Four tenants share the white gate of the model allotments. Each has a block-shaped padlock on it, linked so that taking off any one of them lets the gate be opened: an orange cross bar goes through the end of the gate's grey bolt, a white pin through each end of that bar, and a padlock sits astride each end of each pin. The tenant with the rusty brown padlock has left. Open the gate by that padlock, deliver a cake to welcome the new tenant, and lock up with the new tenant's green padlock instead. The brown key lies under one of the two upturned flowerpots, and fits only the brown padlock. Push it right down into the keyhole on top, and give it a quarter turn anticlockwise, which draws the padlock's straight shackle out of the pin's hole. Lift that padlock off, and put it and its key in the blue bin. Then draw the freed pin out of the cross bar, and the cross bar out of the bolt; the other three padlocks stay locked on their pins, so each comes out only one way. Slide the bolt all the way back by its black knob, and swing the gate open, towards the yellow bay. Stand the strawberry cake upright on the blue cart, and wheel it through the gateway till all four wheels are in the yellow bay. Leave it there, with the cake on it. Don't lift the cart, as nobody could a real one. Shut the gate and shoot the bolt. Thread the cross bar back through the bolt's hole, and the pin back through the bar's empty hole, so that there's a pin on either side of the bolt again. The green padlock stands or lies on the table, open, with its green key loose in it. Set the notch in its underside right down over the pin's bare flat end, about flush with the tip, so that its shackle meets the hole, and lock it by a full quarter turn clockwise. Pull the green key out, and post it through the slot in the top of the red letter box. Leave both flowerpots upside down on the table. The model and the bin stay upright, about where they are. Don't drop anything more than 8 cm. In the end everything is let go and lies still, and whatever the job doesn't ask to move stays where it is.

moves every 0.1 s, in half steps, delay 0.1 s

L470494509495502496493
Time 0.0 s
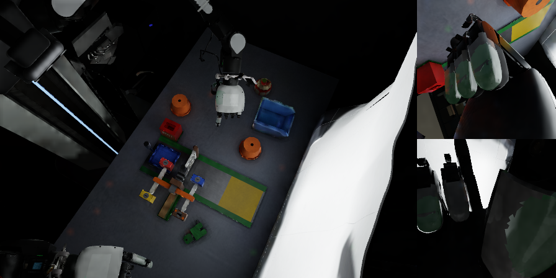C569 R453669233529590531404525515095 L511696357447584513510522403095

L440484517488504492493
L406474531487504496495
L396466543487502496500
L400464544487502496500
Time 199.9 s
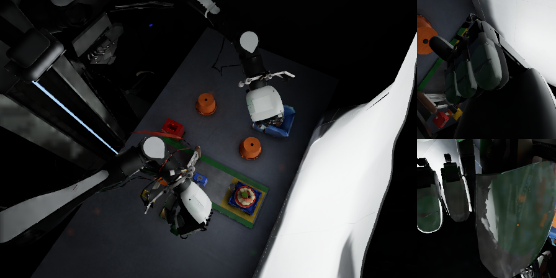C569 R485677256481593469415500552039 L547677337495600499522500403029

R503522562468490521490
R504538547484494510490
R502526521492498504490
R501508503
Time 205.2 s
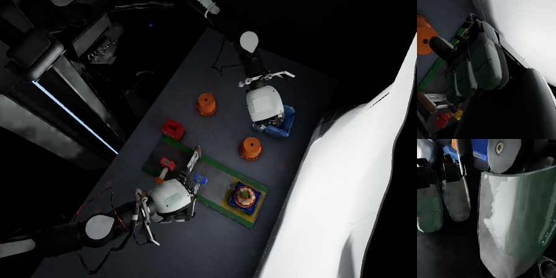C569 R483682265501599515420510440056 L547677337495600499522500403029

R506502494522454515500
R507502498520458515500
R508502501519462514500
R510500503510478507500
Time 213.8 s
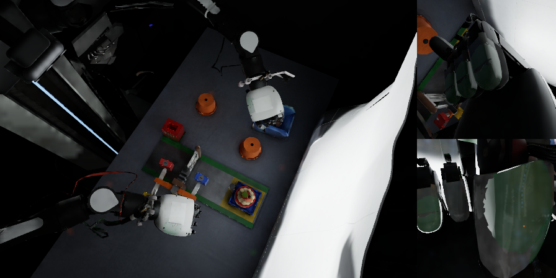C569 R484683265519588543405505532032 L547677337495600499522500403030

R499500497499500502492
R499500497500500500492
R501500498500500500484
R501500498498500499484
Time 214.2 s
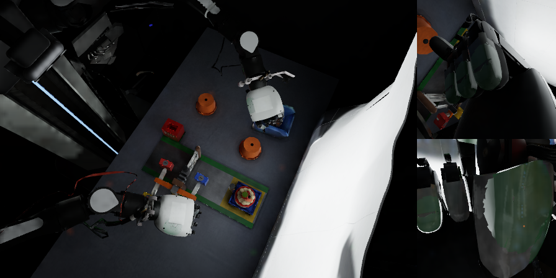C569 R484683265518588543405504531028 L547677337495600499522500403030

R500500500500500500485
R500500500500500500489
R500500500500500500491
R500500500500500500493
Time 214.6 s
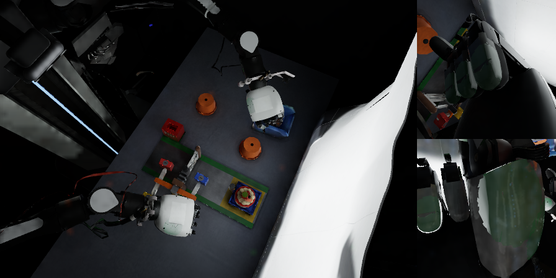C569 R484683265518589543405505531011 L547677337495600499522500403030

R500500500500500500495
R500500500500500500495
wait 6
R500500500500514500493
R500500500500528500493
R498500499497534501493
R499500508497534501493
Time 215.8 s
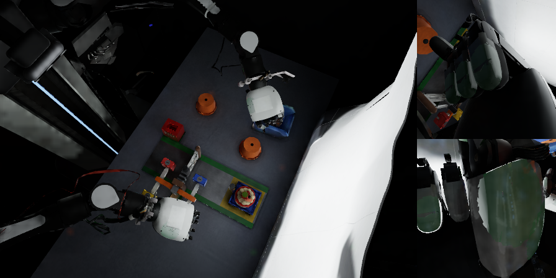C569 R484683263524589540410504544011 L547677337495600499522500403030

R501500509500534500493
R501500509500534500493
R501500509500532500493
R501500509498530499493
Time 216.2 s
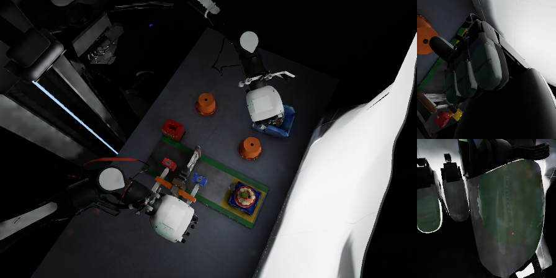C569 R483683263533589532424505565011 L547677337495600499522500403030

R501500509500516500493
R503500509
R503498505
hold
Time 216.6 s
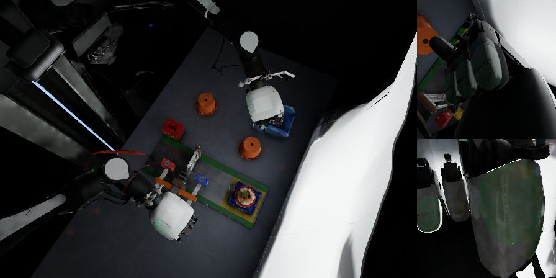C569 R483683264536589529431505572011 L547677337495600499522500403030

hold
R501492503497492501493
R503486503495484503493
R503478503498490499493
R500472500
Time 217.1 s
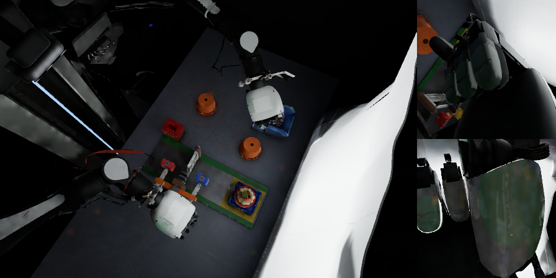C569 R484682265533590529427505568011 L547677337495600499522500403030

R498464499
R498456499
R501470498
R501488498
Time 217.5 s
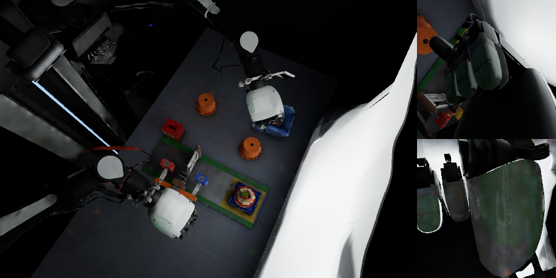C569 R484674265534589530426506567011 L547677337495600499522500403030

hold
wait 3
R493502529499480502493
R489502562501460503493
R486500592504444501493
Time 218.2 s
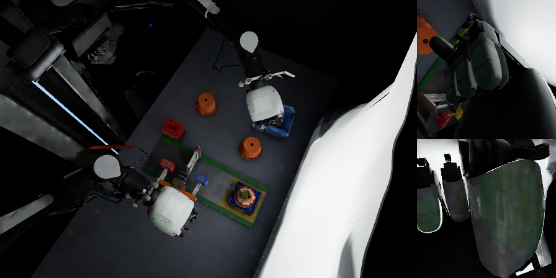C569 R483673267531590531421506562011 L547677337495600499522500403030

R484500604502438501493
R483500606502438501493
R483500600504440501493
R489498582504452501493
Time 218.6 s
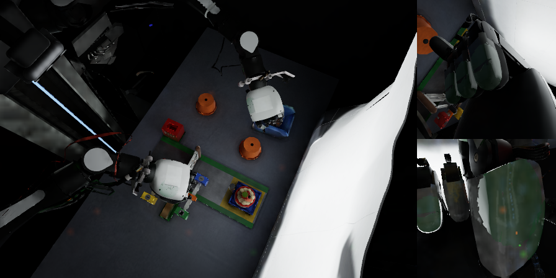C569 R480674287514590541403504524011 L547677337495600499522500403030

R491498567502462501493
R492498571502456501493
R489496587504446501493
R492494584504452501493
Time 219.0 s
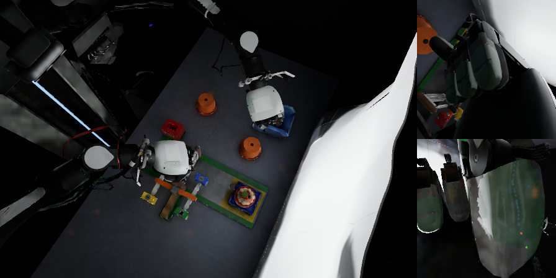C569 R477674300498590543400501492011 L547677337495600499522500403030

R499494569504462499493
R499502569505458497493
R496508578505452497493
R495514580505454497493
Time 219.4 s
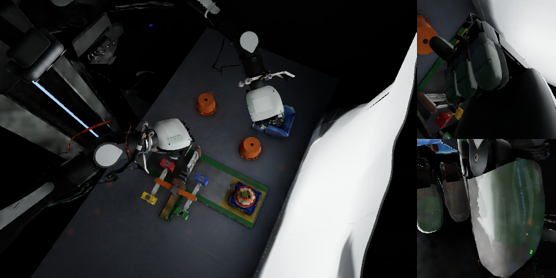C569 R475675314484590540408501461011 L547677337495600499522500403030

R494518578506460495493
R497520570503466497493
R496522566501468498493
R495522561501470498493
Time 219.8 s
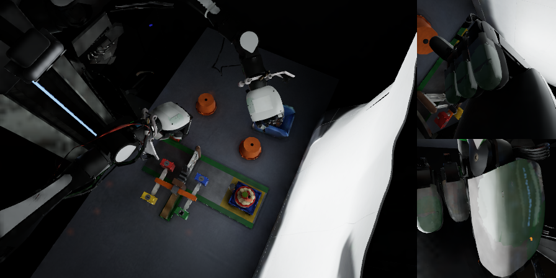C569 R473678326476590536421503438011 L547677337495600499522500403030

R495522561500470500493
R497530543499478502493
R500536527501486503493
R500526513501494503493
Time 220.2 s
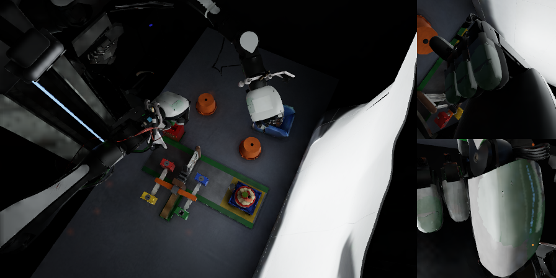C569 R472682337471591530436505423011 L547677337495600499522500403030

R504512501
hold
hold
hold
